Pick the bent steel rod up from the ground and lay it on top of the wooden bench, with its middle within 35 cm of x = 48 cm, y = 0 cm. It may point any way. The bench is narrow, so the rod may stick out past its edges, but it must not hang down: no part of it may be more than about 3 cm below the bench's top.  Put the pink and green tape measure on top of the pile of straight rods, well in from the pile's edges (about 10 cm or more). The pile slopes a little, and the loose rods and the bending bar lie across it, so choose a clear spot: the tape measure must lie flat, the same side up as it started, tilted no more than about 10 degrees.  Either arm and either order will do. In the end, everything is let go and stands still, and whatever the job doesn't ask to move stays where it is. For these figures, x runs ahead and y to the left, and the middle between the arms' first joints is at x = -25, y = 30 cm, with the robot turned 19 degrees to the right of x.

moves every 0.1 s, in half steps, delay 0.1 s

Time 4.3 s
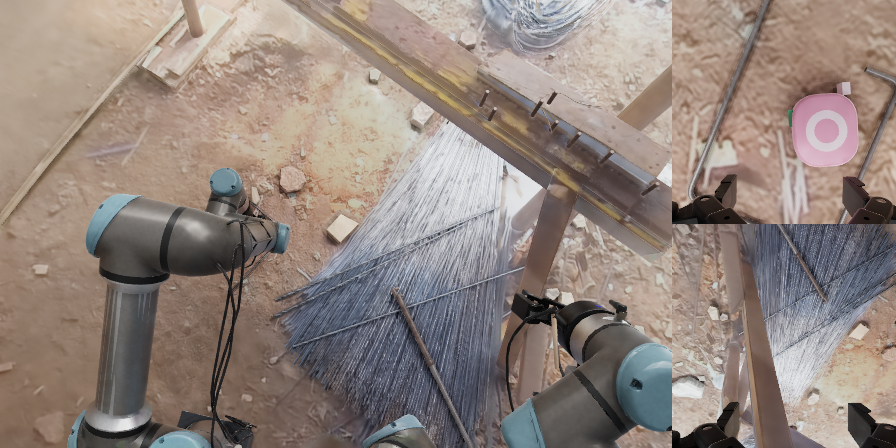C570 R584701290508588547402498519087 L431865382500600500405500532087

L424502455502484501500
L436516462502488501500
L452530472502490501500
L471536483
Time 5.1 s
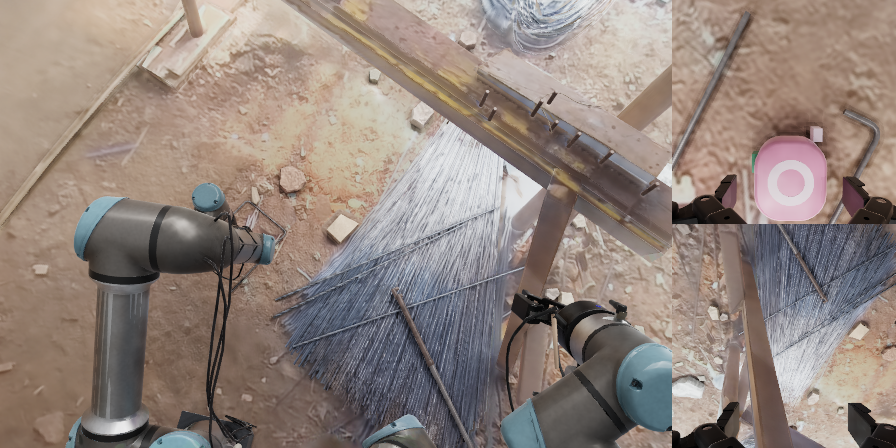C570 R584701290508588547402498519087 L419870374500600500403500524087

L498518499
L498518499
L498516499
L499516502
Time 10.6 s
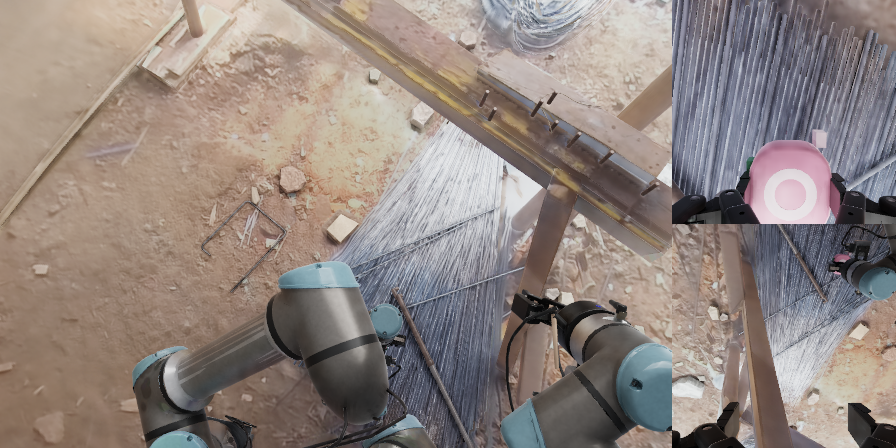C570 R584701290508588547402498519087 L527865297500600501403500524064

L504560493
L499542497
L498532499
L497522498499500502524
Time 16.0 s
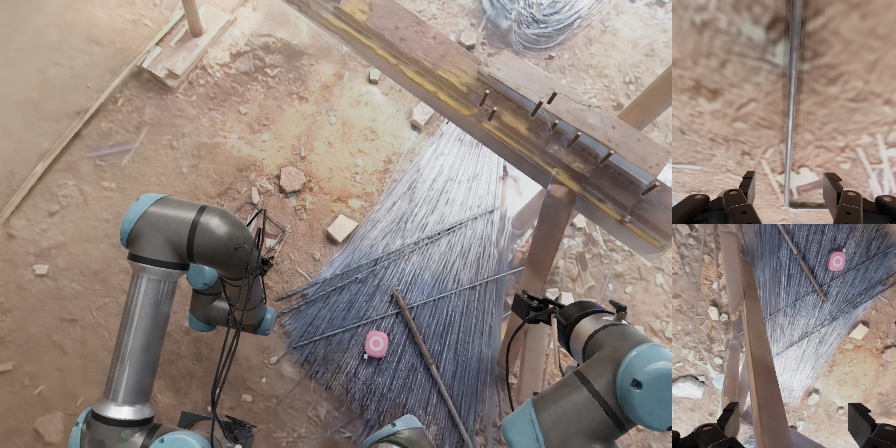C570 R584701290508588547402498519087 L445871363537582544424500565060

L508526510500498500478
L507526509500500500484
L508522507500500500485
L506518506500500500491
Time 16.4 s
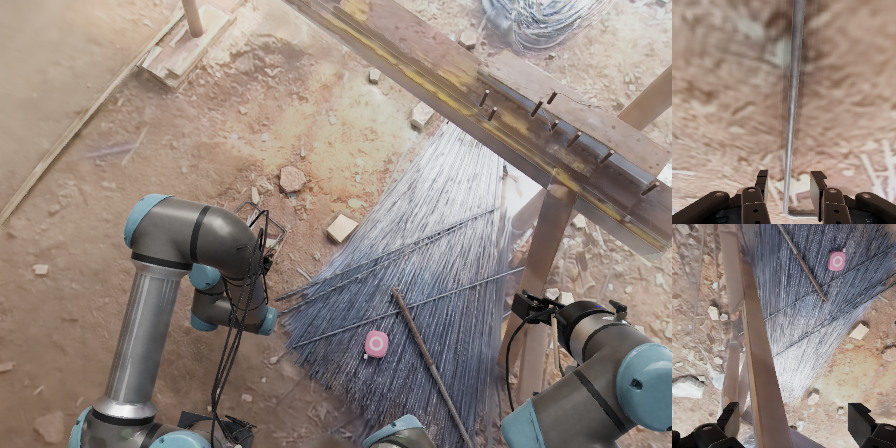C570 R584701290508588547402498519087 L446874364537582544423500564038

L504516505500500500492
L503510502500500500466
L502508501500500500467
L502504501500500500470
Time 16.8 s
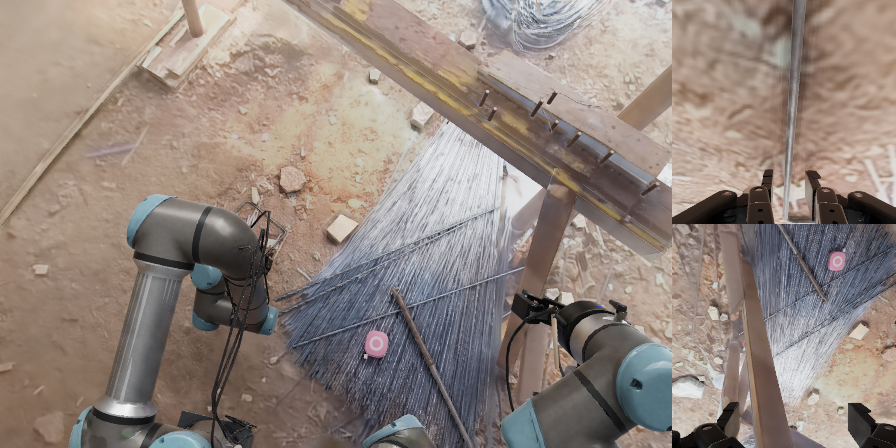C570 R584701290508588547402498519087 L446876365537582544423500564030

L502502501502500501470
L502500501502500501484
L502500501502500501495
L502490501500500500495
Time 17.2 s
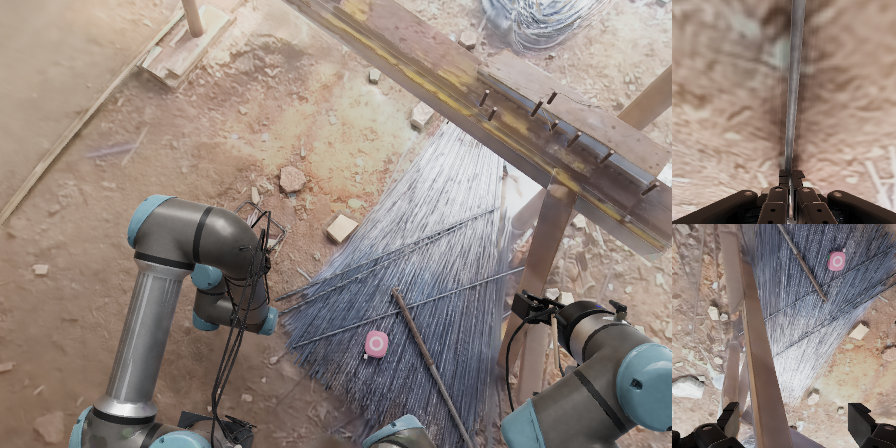C570 R584701290508588547402498519087 L446876365537582544423500564005

L503480499500500500495
L501456498
L502432501
L501428503
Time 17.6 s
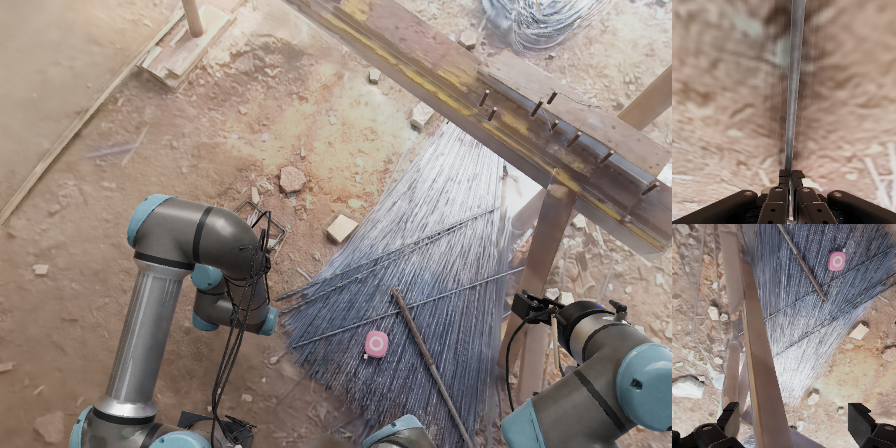C570 R584701290508588547402498519087 L446874365536582544423500564005

L501432503
L501450503
L502468501
L502480501
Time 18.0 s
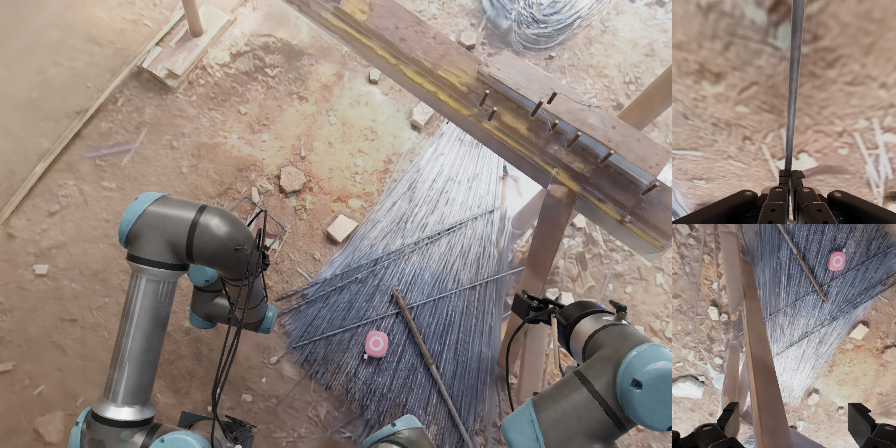C570 R584701290508588547402498519087 L446867365536582544423500564005

L500488500
L502492501
L501494503
L501496503
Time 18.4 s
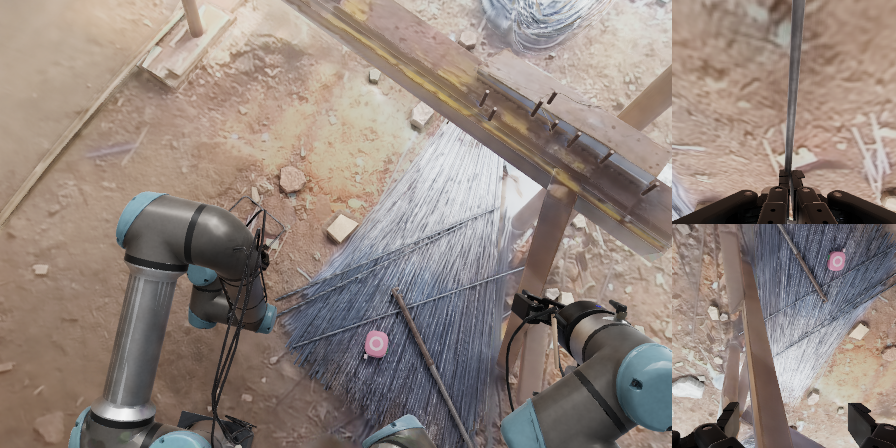C570 R584701290508588547402498519087 L446865365536582544423500564005

hold
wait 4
L500488500
L503474499
L504432500
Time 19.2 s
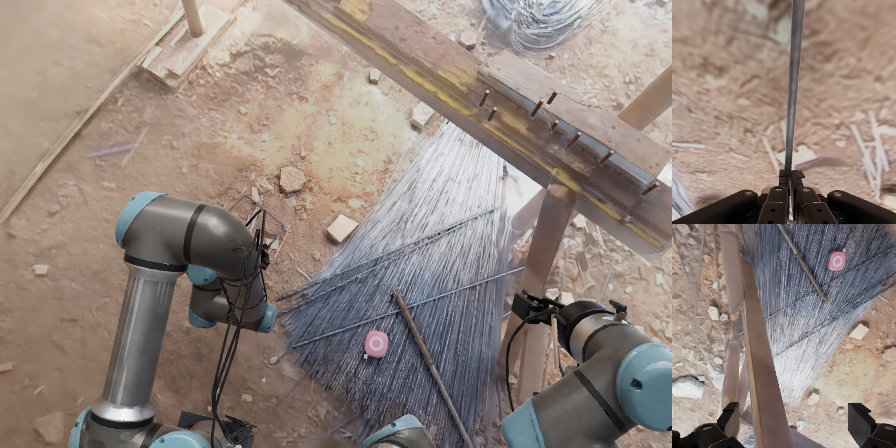C570 R584701290508588547402498519087 L446864365536582544423500564005

L507396500
L512350500
L512318500
L514294499
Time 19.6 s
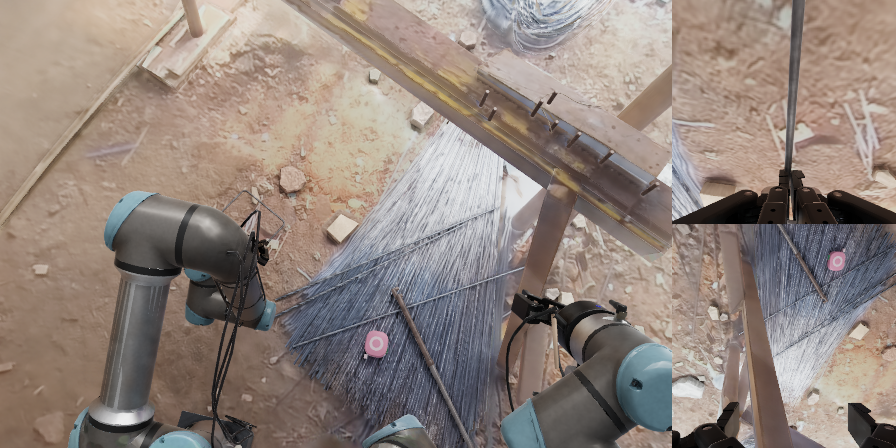C570 R584701290508588547402498519087 L447853365537582544423500564005

L515282497
L515276497
L516272496
L516272496
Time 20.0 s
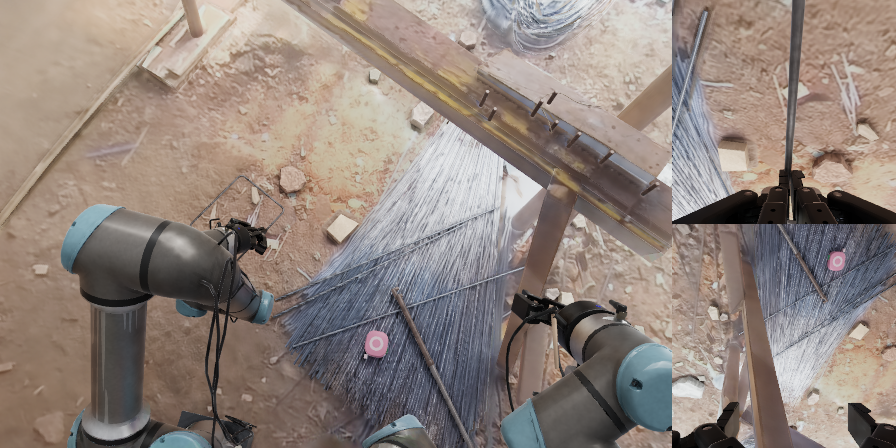C570 R584701290508588547402498519087 L449827366537582544423500564005

L516270496
L516270496
L516270496
L515270497
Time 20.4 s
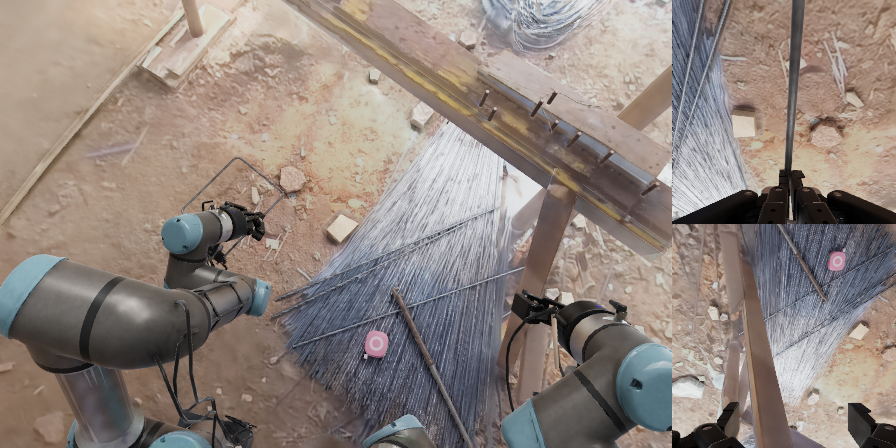C570 R584701290508588547402498519087 L451800366536582544423500564005

L515270497
L515268497500502500495
L515268497
L515268497
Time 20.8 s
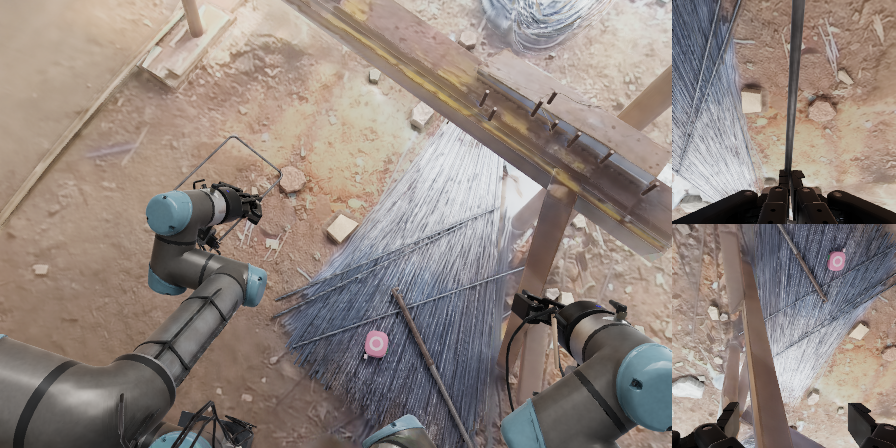C570 R584701290508588547402498519087 L453772366537582544423500564005

L515268497
L517268498
L517268498
L517268498
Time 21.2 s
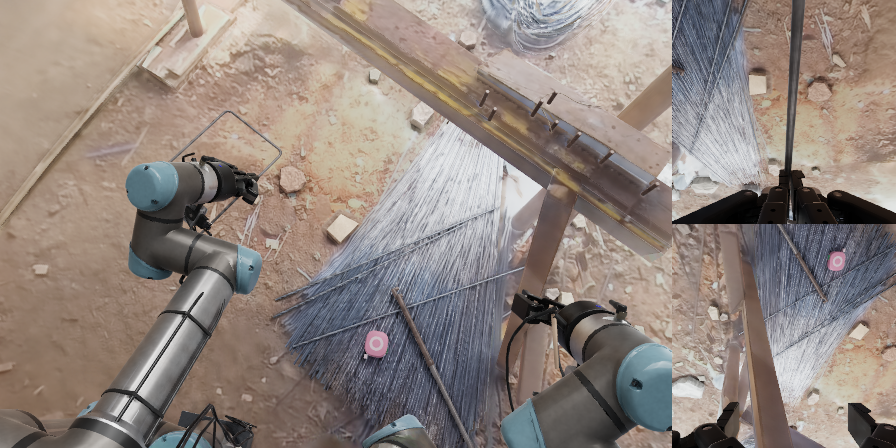C570 R584701290508588547402498519087 L455748366537582544424500565005

L519268500
L527270505
L536272510
L555282521
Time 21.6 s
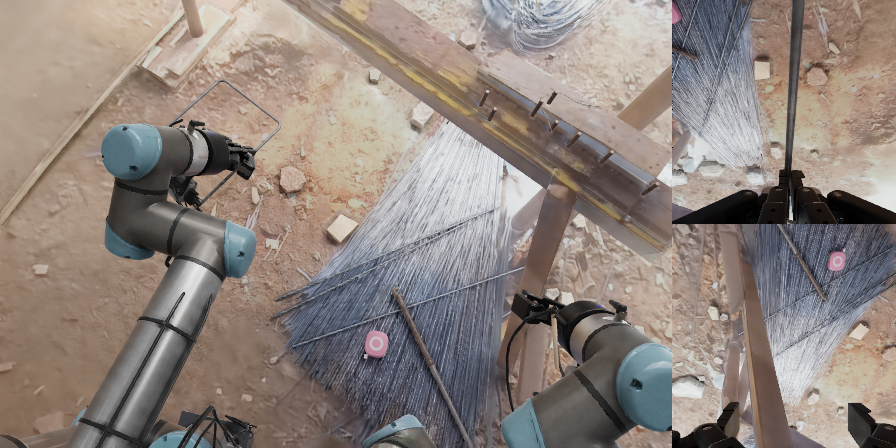C570 R584701290508588547402498519087 L458716367537582544424500565005

L572290531
L595316547
L614340558
L636372573
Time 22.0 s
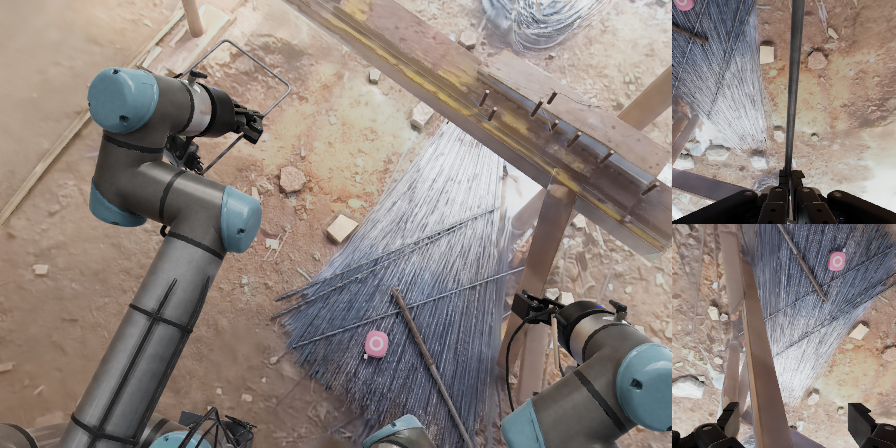C570 R584701290508588547402498519087 L466691370537582544424500565005

L651400582
L662432591
L671458596500502500495
L676482599
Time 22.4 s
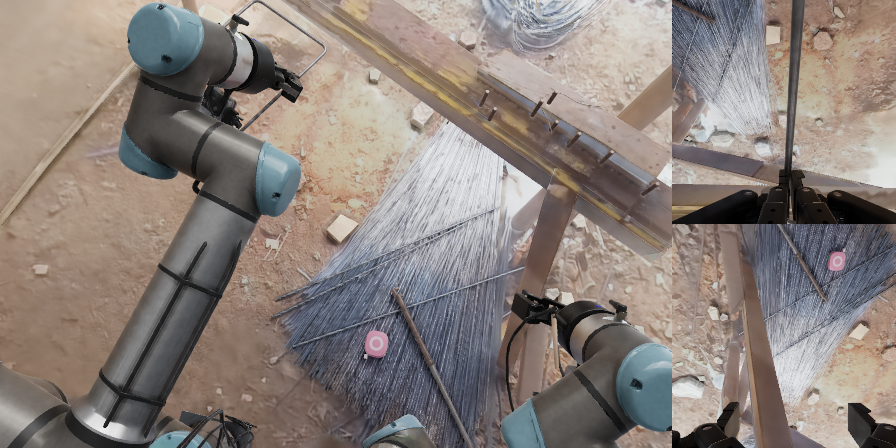C570 R584701290508588547402498519087 L483677380537582544424500565005

L679498601
L681508602
L681514602
L681518602
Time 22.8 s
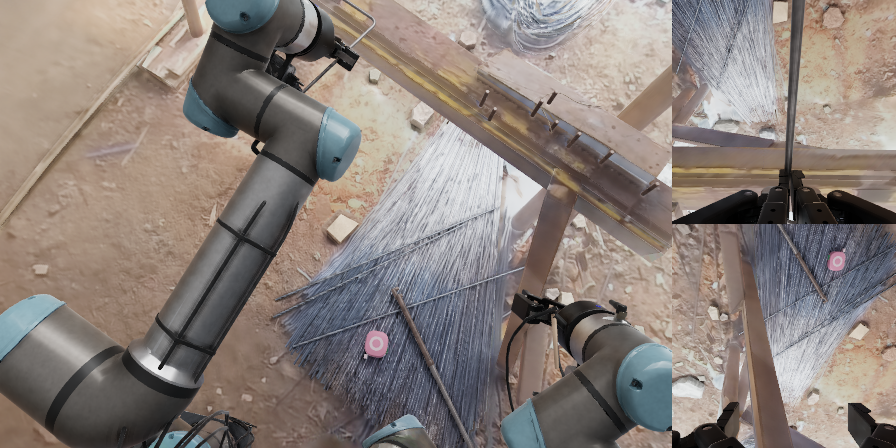C570 R584701290508588547402498519087 L504675392537582544424500565005

L679520601
L661524593
L644528583
L610544562
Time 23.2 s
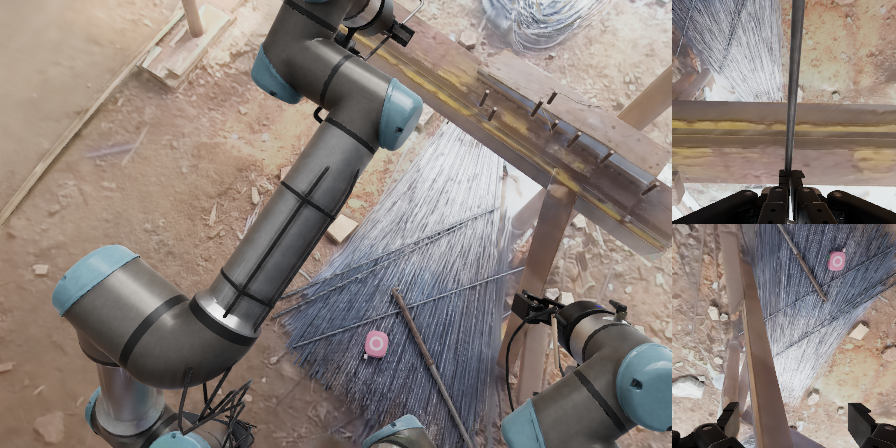C570 R584701290508588547402498519087 L525677404538582544424500565005

L580560545
L550564529
L529560517
L517550510
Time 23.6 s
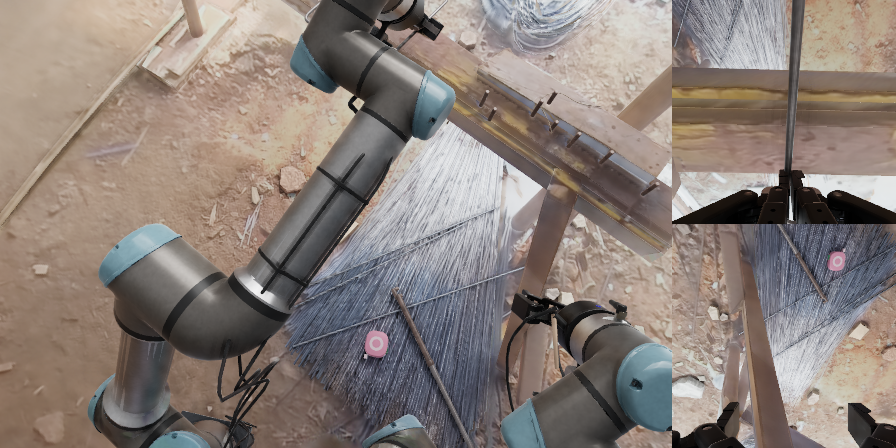C570 R584701290508588547402498519087 L536682410538582544424500565005

L509542505
L505528503
L502516501
L500506500
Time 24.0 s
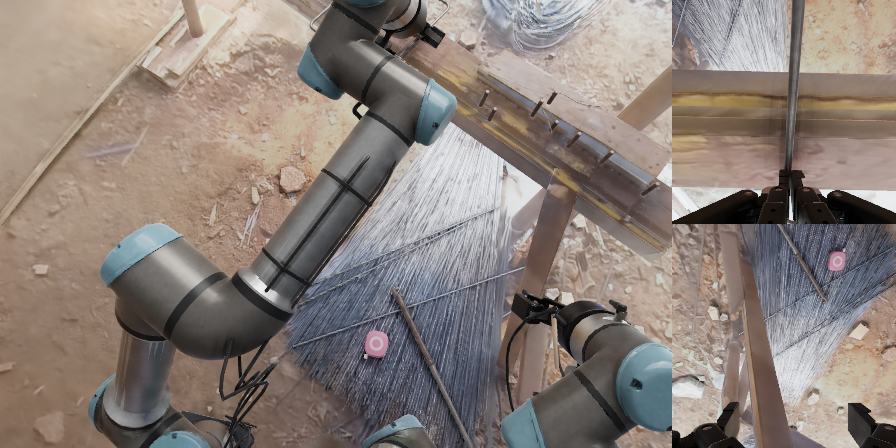C570 R584701290508588547402498519087 L538688411537582543424500565005

hold
hold
hold
hold
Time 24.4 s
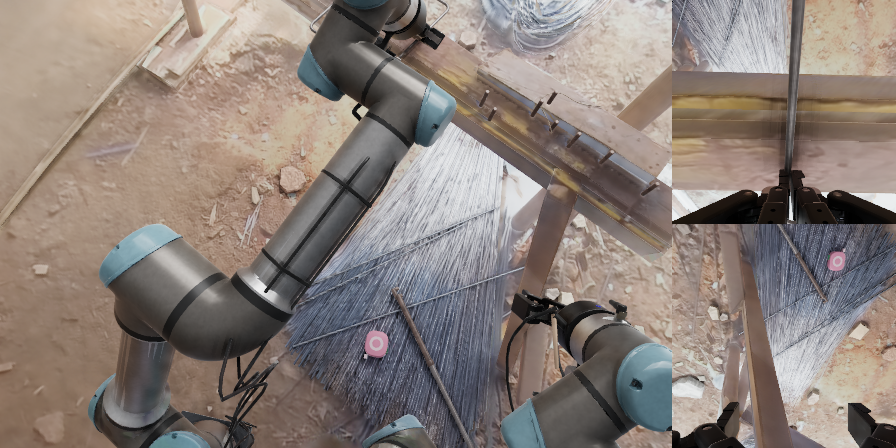C570 R584701290508588547402498519087 L538688411537582543424500565005

L502500501500500500530
L502500501500500500530
L502498501500500500535
L500498500500500500535
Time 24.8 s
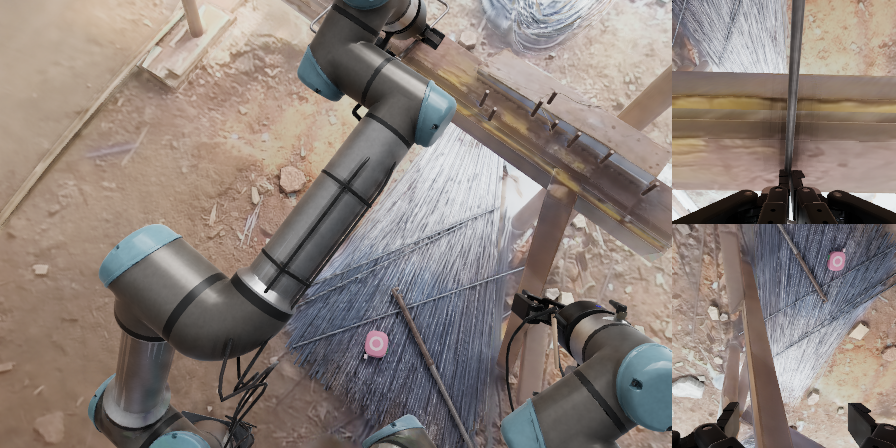C570 R584701290508588547402498519087 L538688411537582544424500565005

L496490495500500500524
L490484489500500500510
L475458471500500500505
L463432457500500500505
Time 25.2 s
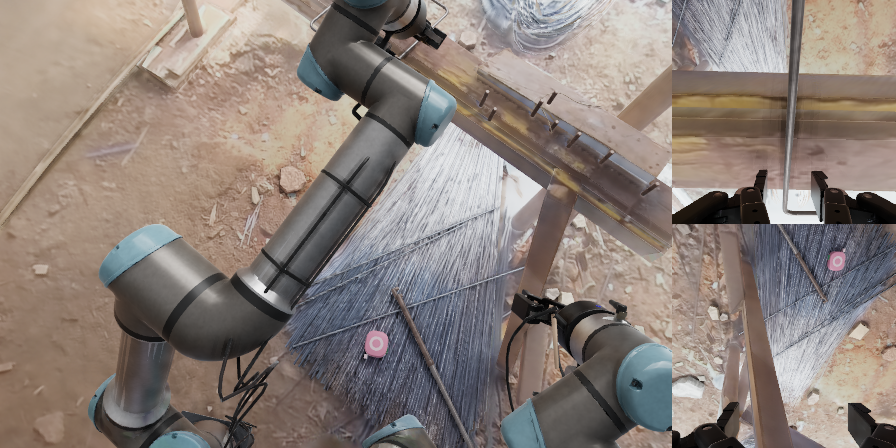C570 R584701290508588547402498519087 L537687410537582544424500565041

L452414444500500500507
L445404435500500500507
L450412443500500500506
L458426452500500500505
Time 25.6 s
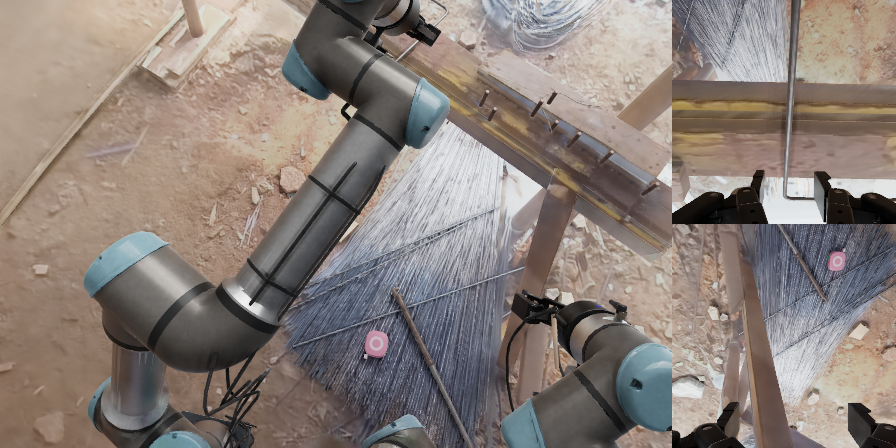C570 R584701290508588547402498519087 L533679405537582544424500565045

L470448468
L482468480
L488482488
L494490494
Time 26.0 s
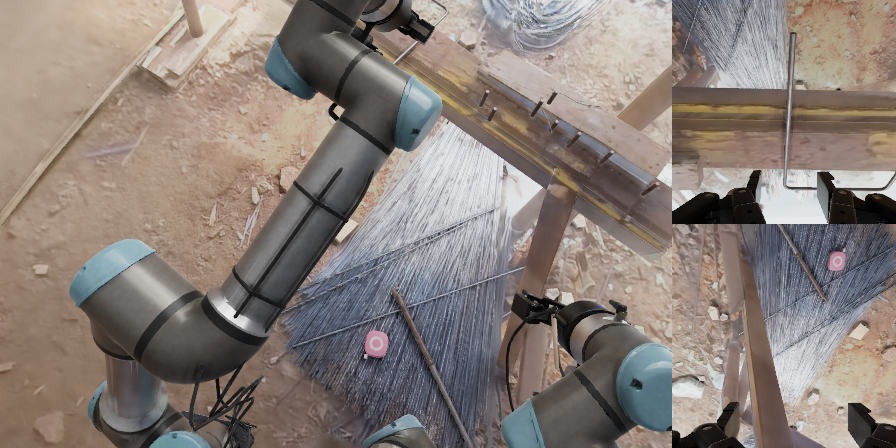C570 R584701290508588547402498519087 L529671400537582544424500565050

L495494497
L497496498
hold
hold
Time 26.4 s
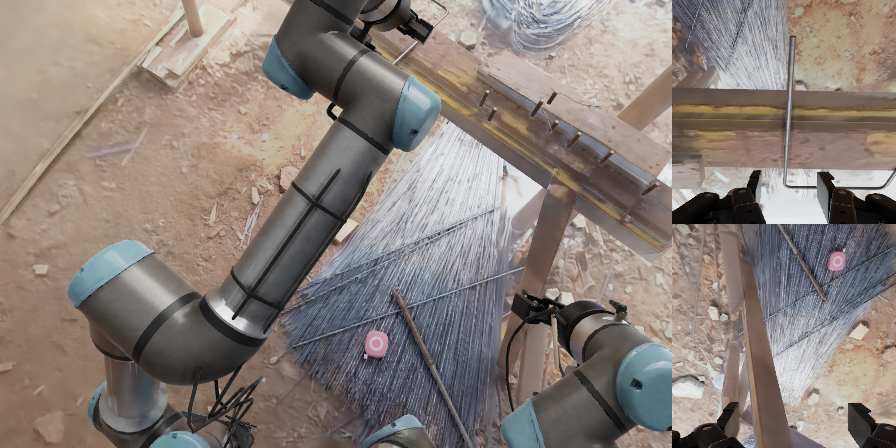C570 R584701290508588547402498519087 L528670399537582544424500565050

hold
hold
hold
hold
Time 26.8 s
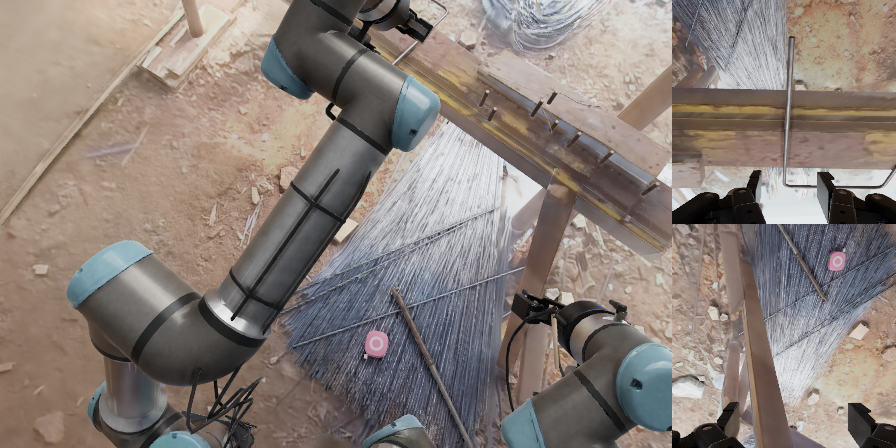C570 R584701290508588547402498519087 L528670399537582544424500565050

hold
hold
hold
hold
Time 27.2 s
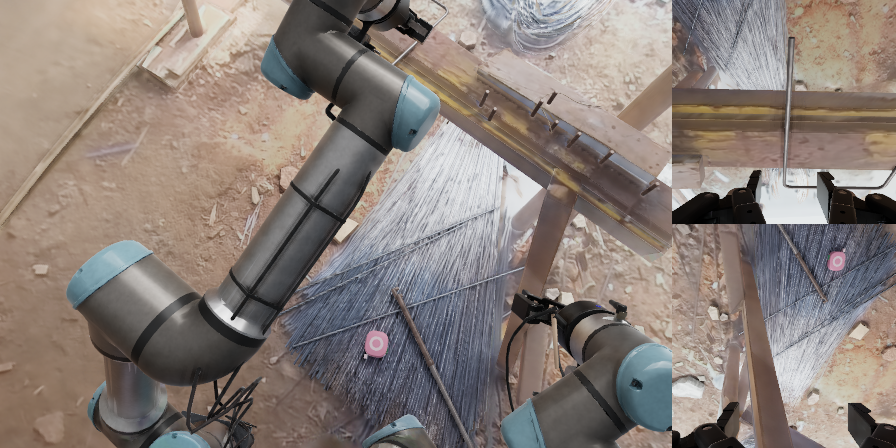C570 R584701290508588547402498519087 L528670399537582544424500565050

hold
hold
hold
hold
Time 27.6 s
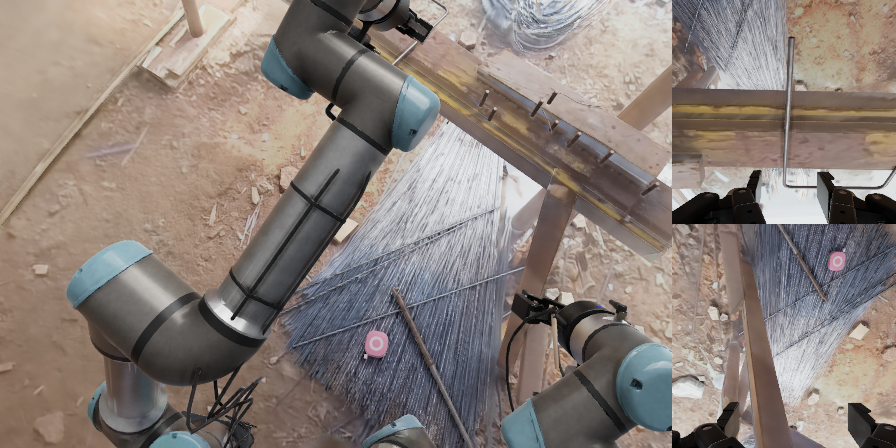C570 R584701290508588547402498519087 L528670399537582544424500565050

hold
hold
hold
hold
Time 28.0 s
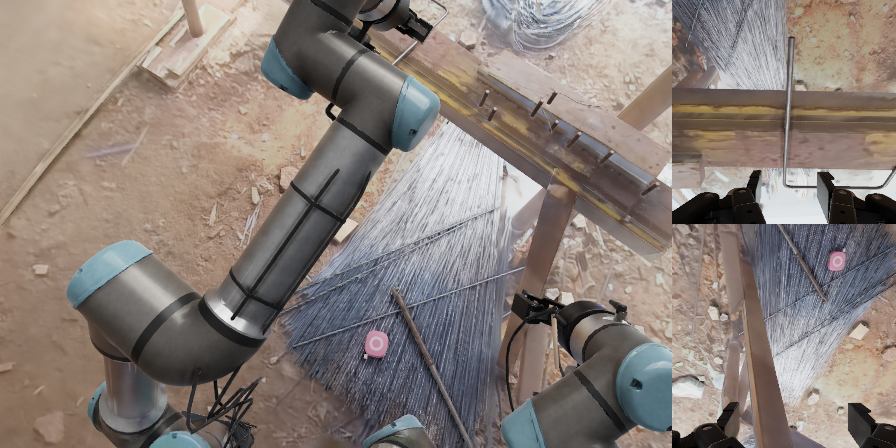C570 R584701290508588547402498519087 L528670399537582544424500565050

done
